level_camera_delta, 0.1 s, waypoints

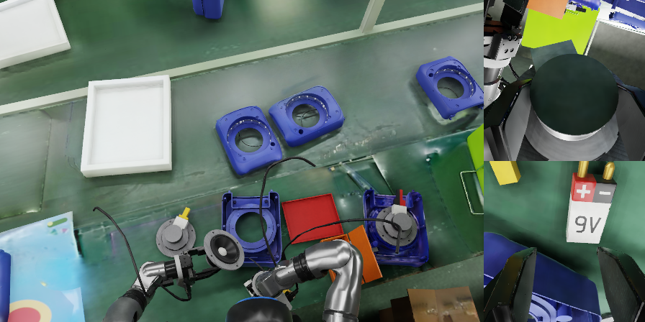R 44 1102 140, -10 98 15, -80 1 -60, 40. L -74 1033 192, 96 13 26, -29 26 92, 52. Camera 1167, 0 91 42, 100 0 0

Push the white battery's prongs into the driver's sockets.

R542485493498480500492 L500500500500500500459
